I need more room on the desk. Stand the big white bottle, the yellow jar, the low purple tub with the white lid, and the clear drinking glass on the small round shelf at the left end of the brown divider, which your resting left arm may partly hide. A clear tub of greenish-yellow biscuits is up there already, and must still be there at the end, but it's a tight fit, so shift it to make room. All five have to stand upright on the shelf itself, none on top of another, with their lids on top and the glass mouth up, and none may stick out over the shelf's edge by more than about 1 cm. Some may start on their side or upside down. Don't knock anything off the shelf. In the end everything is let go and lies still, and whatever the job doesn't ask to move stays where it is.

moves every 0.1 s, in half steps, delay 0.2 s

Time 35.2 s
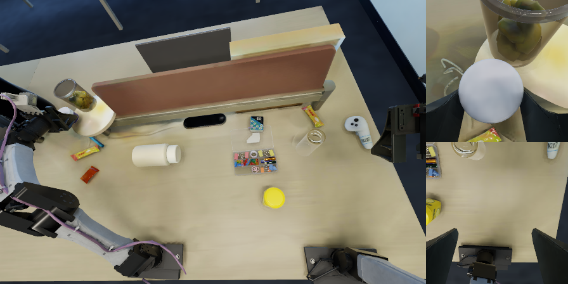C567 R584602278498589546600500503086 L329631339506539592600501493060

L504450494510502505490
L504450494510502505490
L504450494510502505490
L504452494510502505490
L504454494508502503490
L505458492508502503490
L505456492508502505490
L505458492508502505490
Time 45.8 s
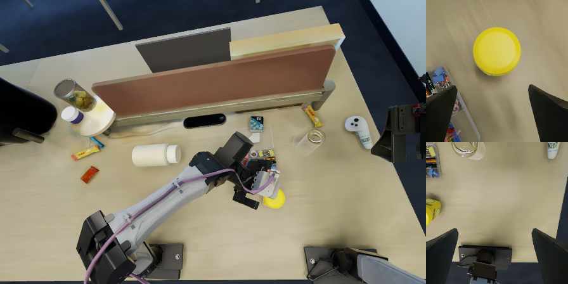C567 R584602278498589546600500503086 L518650263574559468459501409086

L495494492
L495494492
L495494492
L495494492
L495494492
L495494492
L495494492
L495494492
L494494494
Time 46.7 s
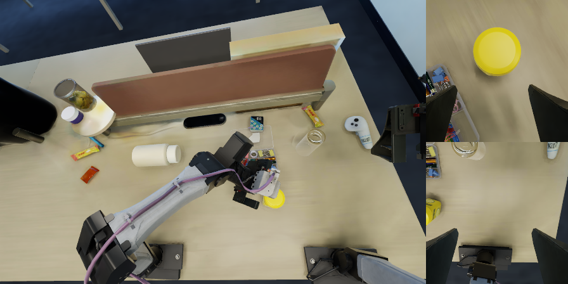C567 R584602278498589546600500503086 L517650263574559468460500408086

L496490496
L496490496
L496490496
L511510485500502500500
L524528474
L533538468
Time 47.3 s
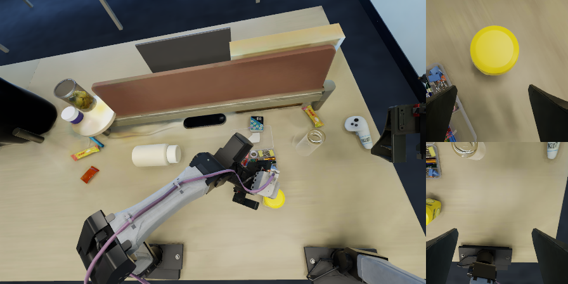C567 R584602278498589546600500503086 L519651262574559468459501409086

L531546468494500506500
L530548476493498508500
L530558478491496509500
L525552484493496509500
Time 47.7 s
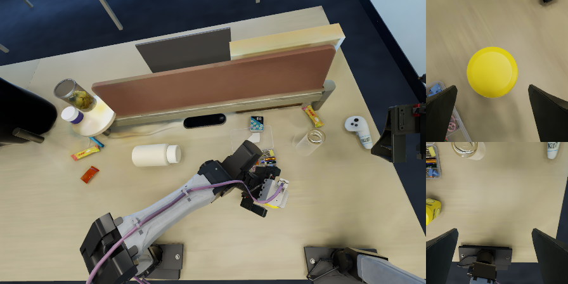C567 R584602278498589546600500503087 L526654257575557467458504410086

L521544490493496509500
L508532497495496508500
L504524500498496506500
L504514504
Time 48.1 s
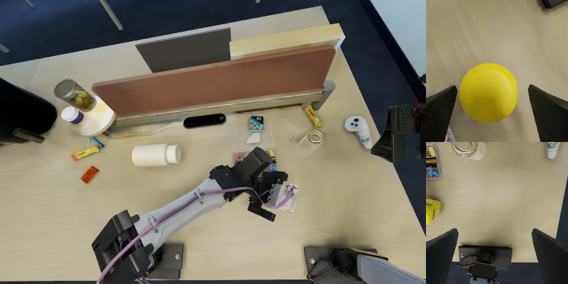C567 R584602278498589546600500503086 L529658255574558467459501409086

L504512506498498502500
L504512504498500502462
L504512504498500502462
L504512504498500502478
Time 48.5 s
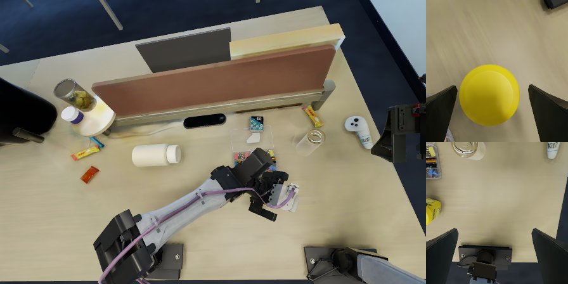C567 R584602278498589546600500503087 L530658255575558468459502409068

L502514504498500502485
L502514504498500502485
L502514504498500502485
L501468514502496498490
L500420526507494492490
L474408528502482496490
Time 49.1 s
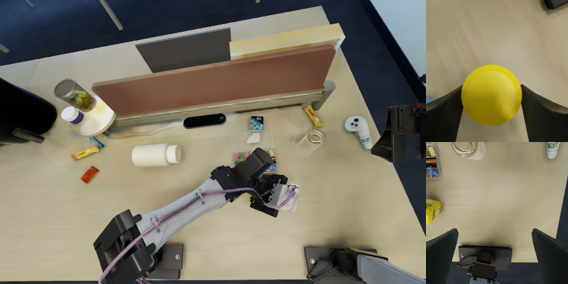C567 R584602278498589546600500503086 L529658255574559468460500409065

L451398534504470494490
L416386550505456490490
L383394553503448492490
L365418556500442494490
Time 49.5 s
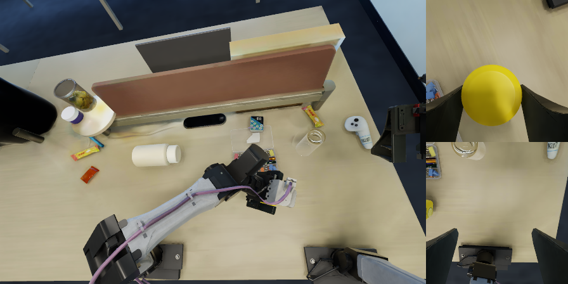C567 R584602278498589546600500503086 L520647260578560480474500403065

L357436555500442496490
L354450549500442498490
L352454547500442498490
L350454542502440498490
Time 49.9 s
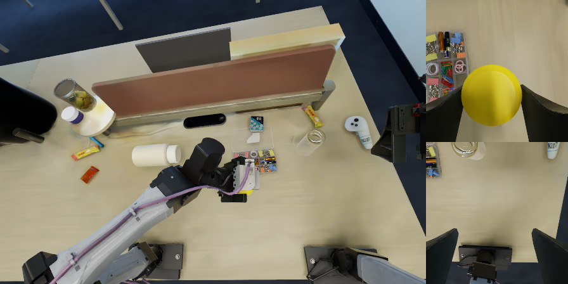C567 R584602278498589546600500503087 L496639269580559505506500400065

L350456540502438498490
L351456538504436498490
L351458538504434498490
L350442542508432497490
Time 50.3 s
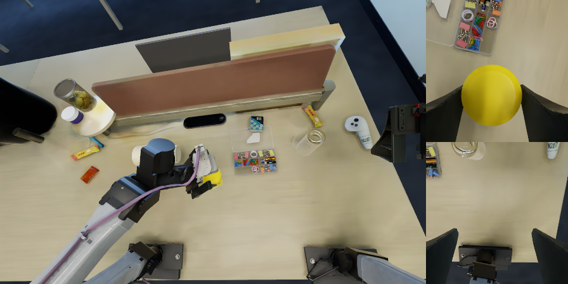C567 R584602278498589546600500503086 L470633276573560533541500409065

L350424546512430497490
L350424544510430497490
L350422544510430497490
L348420548512430499490
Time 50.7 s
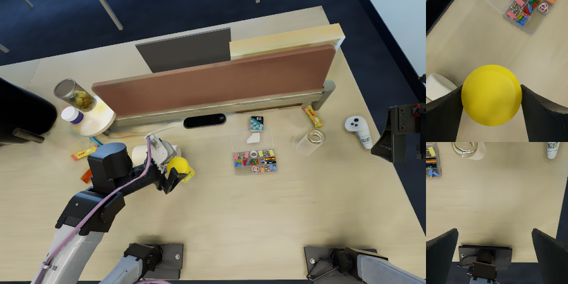C567 R584602278498589546600500503086 L448628282558560555569499428065

L348424548510430501490
L348422546510430501490
L346424546508432501490
L344428544506434500490
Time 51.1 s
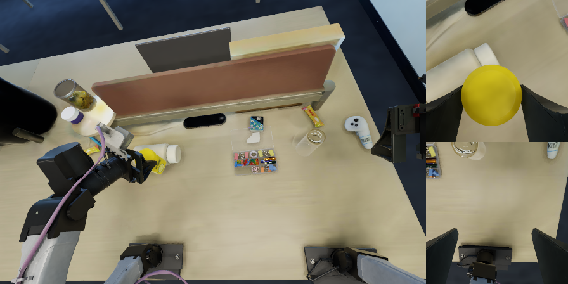C567 R584602278498589546600500503086 L419619290529559576593500464065

L342428544506436502490
L342430542506438502490
L340432540506438502490
L339436537508440505490
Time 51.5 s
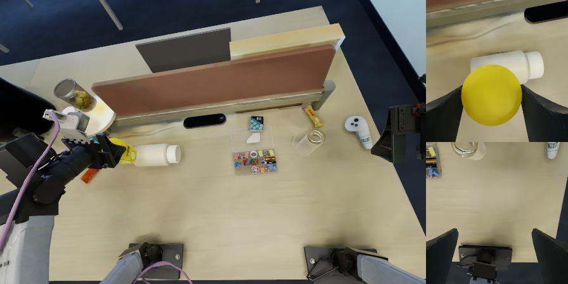C567 R584602278498589546600500503087 L397613296505559580600500494065

L339438537508442505490
L337444537508444505490
L336448539508444505490
L350462544508446505490
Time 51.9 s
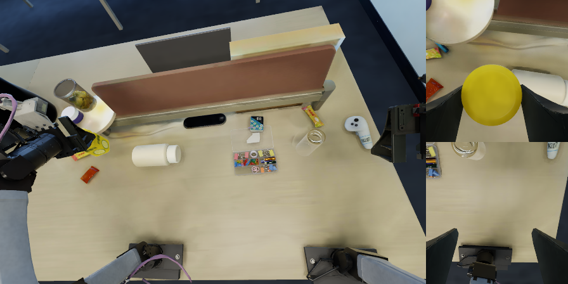C567 R584602278498589546600500503086 L369607305479559578596500527065

L364472547509448507490
L400486550509462507490
L426490550508472507490
L451486538508484507490
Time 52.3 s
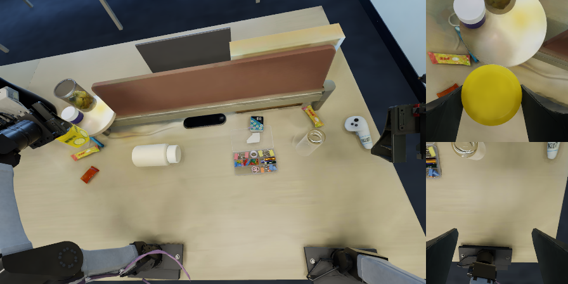C567 R584602278498589546600500503087 L352608313464559573589499545065

L465478531507490509490
L476468518509494509490
L483460511509494509490
L490472503506496506490
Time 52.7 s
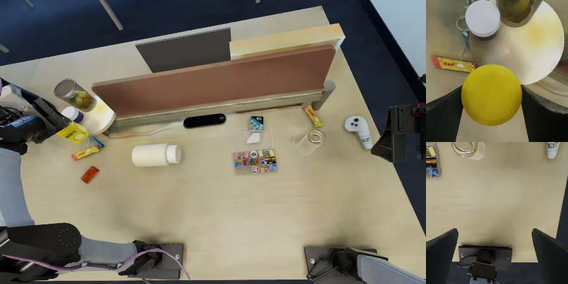C567 R584602278498589546600500503086 L347613318460560570587499550065

L492486499502496504490
L492486499
L492486499
L492486499
L492486499
L492486499
L492486499
L494486500
L494486502
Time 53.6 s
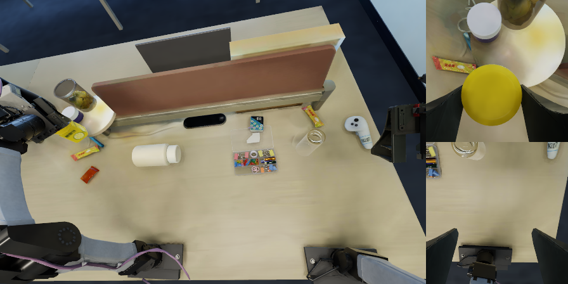C567 R584602278498589546600500503086 L346612318460559570586499551065

L496486502
L498486502
L498486504
L498486504
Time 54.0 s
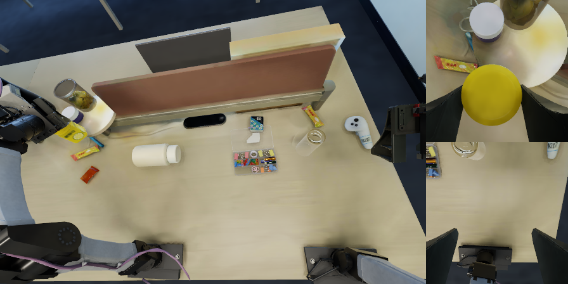C567 R584602278498589546600500503086 L346612318458559569586500552065

L498486504
L490486519
L483484535
L476492544
L476502546
L479506540
L481506537
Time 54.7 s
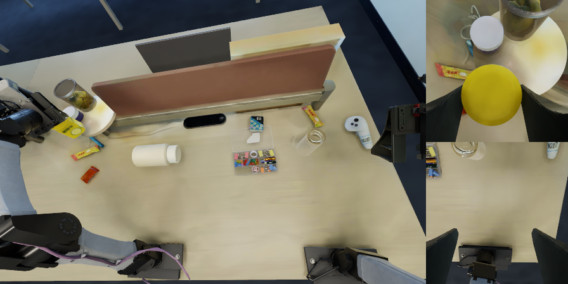C567 R584602278498589546600500503087 L342612325458559569586500551065

L486520527500500498490
L490536521498500498490
L493532513
L497524510
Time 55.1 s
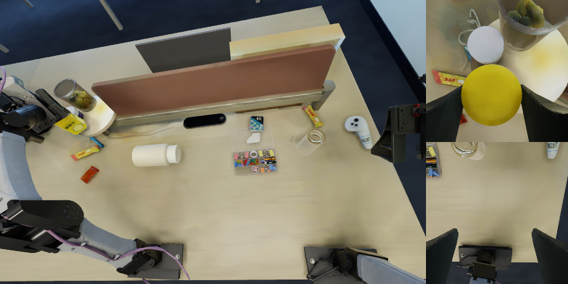C567 R584602278498589546600500503087 L340616328459560569586500552065

L502542502494500496490
L504564498489500493490
L504544498492500493490
L502510500498502498490
